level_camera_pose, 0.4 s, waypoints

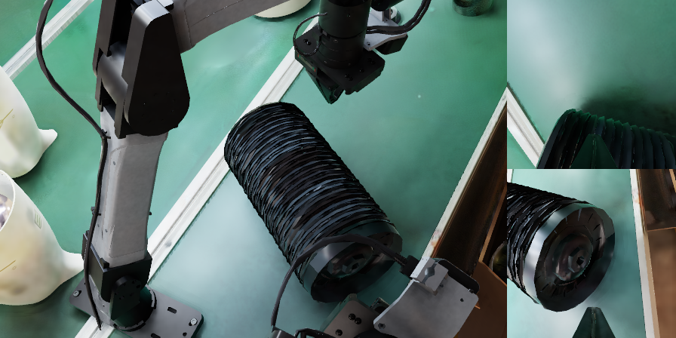R 2 551 225, 5 64 77, 74 50 -46, 0. L -18 583 551, -17 98 12, 60 20 -77, 0. Camera 706, -18 78 59, 98 22 0
R500638306505564577574550454000 L495646388483598512560520423000

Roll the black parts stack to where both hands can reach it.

R487640312504556583568560457000 L496646388482597514560522423000
